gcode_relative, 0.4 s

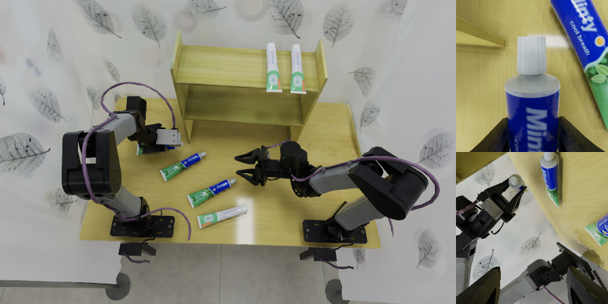R 184 3 136, 19 94 -29, -54 -15 -83, 49. L 285 269 71, 20 -35 -92, -98 -6 -19, 34. Camera -177 41 924, 46 0 -89, 3 -100 1

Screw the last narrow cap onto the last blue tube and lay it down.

T1 G91 G1 X0.0 Y-0.7 Z0.4 A0.0 B0.0 C0.0 S50.1
T2 G91 G1 X22.6 Y24.5 Z-32.1 A4.1 B5.3 C3.0 S13.1
